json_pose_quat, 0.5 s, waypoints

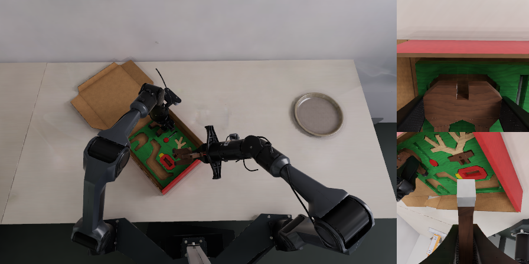R 243 -13 169, 15 69 -70, -94 -12 -32, 10. L 418 126 36, -1 0 -100, -75 -66 1, 70. Camera 7 -11 956, 37 -1 -93, -2 -100 0
{"right": {"position": [0.243, -0.013, 0.169], "rotation": [0.348, -0.731, 0.564, 0.165], "gripper": 0.010}, "left": {"position": [0.418, 0.126, 0.036], "rotation": [0.001, 0.910, -0.414, -0.006], "gripper": 0.070}}

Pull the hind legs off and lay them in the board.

{"right": {"position": [0.243, -0.013, 0.164], "rotation": [0.343, -0.733, 0.564, 0.164], "gripper": 0.000}, "left": {"gripper": 0.029}}
